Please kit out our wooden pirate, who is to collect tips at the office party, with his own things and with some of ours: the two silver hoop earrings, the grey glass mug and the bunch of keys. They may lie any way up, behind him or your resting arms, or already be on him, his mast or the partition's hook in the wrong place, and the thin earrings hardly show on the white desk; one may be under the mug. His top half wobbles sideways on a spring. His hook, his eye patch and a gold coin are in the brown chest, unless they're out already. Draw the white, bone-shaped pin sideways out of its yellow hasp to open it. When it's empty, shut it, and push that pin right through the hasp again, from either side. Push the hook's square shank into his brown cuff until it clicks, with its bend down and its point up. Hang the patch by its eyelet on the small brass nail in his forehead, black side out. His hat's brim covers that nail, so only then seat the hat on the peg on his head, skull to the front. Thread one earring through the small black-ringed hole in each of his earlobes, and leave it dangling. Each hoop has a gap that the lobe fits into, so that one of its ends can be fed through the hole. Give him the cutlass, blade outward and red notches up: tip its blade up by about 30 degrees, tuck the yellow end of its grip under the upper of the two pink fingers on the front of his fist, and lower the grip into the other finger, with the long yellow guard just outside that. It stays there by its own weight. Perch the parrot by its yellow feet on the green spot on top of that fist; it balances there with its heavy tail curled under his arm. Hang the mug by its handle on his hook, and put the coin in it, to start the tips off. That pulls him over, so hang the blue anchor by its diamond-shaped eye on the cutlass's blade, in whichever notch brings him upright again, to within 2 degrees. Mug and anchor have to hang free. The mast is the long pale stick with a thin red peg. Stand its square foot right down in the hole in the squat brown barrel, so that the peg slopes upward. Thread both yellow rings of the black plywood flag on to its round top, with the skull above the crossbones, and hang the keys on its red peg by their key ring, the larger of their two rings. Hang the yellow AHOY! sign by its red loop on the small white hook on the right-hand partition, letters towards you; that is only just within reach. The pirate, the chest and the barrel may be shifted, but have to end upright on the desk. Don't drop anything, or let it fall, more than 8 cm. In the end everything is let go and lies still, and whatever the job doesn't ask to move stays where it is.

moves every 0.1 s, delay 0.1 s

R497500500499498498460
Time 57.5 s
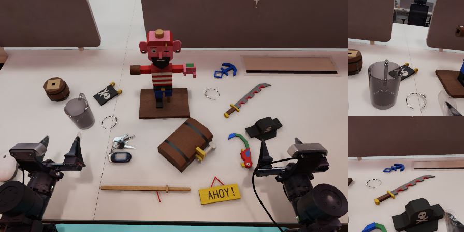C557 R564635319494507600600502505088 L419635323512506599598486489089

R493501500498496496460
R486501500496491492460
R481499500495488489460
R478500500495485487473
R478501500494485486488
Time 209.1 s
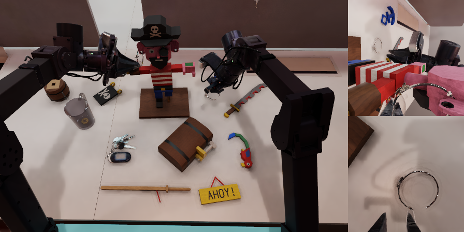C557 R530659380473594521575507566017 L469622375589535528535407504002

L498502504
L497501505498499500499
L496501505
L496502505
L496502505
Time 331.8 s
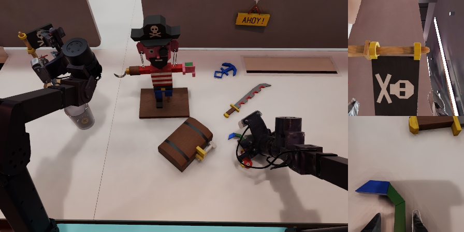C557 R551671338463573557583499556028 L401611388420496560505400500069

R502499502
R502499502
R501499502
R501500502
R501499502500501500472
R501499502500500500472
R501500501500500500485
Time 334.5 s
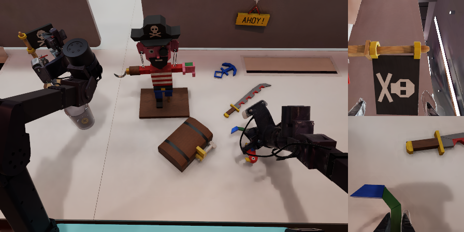C557 R550658338463574556582499557009 L403612387421497561507400503036

R477482490492487495491 L518497488490506510490
R473478487491484494491 L522496486488508513500
R474479485490484493491 L523496486488509514500
R484489487492489494491 L516497491492506510500
R485489486492489494491 L517497492493506510500
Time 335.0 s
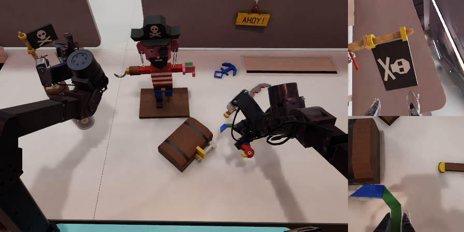C557 R540648335458581540569500572009 L411611381428495569523404517026

R481484485491487493491 L521497489491508512500
R483486488494489495491 L517496491493506509500
R485487485493488495491 L518496491493507510500
R482484483492486493491 L522498488491508513500
R484486487494488495491 L518498491494507510500
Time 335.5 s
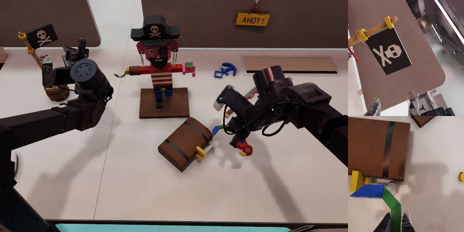C557 R532639330459588524555502584009 L418609375436494576540412526026

R486488486493489495491 L517497492495506510500
R485485485492487493491 L518499490494507512500
R485485485494488494491 L518498491495507511500
R491492487495491495491 L514498494496505508500
R498499492496496497491 L516499492495505509500
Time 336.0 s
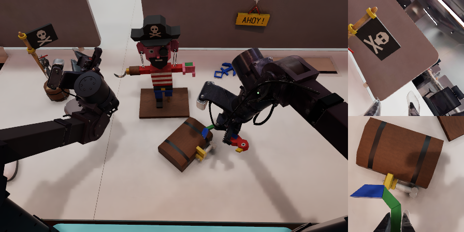C557 R523630325463592509537506593009 L426608370445491583557423530026

R500501496498498498491 L520499489494507512500
R501502497 L525499487494509515500
R501502498 L528499486493510517500
R500502498 L529500485493510518500
R500502498 L529501485494510519500
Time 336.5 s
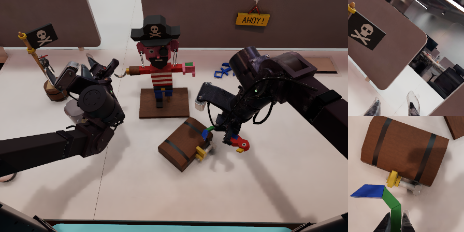C557 R523630324464593508536506593009 L436608364457490590574440529026

R500502498 L529502485494509519500
L530502485495509519500
L529502485495510519500
L529503485496510520500
L529504485496509520500
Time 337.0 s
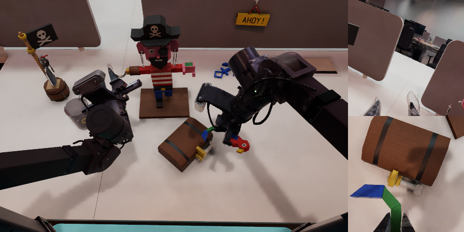C557 R523630324464593507536507593009 L449609356473489596592467522026

L530505484496509520500
L530506485497510520500
L529506485498510520500
L529507484499509520500
L529508484499509520500
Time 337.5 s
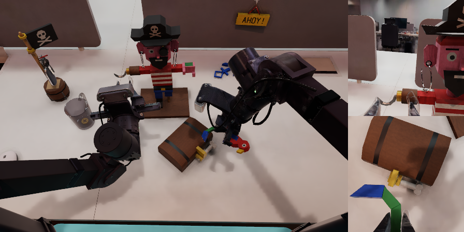C557 R523631324464593507536507593009 L464611348493489599600501508026

L529510484499509520500
L529510484499509520500
L529510483500510521500
L529511483500510521500
L529511482501509520500
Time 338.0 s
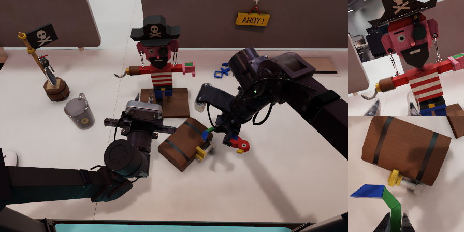C557 R523631324464593507536507593009 L477615340510491599594533493026

L529512481501509520500
L528512481502509520500
L528512481502510520500
L527513480502510520500
L527514479503510520500
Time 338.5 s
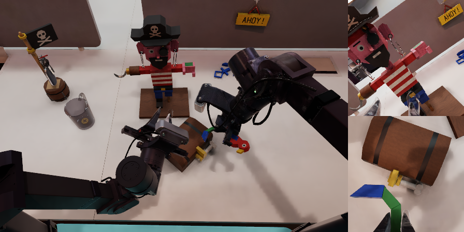C557 R523631324464593507536507593009 L491619330526495596578560482026

L527516478503510520500
L527515478504510519500
L525514478504510518500
L523512480504509516500
L517509485503507512500
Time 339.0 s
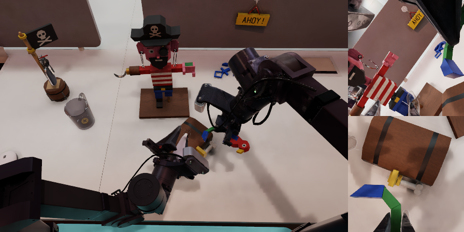C557 R523631324464593507536507593009 L501625321540499592556580477026

L514508487503506510500
L512507489503505508500
L512506490502504507500
L510504492502504505500
L508504493501503504500
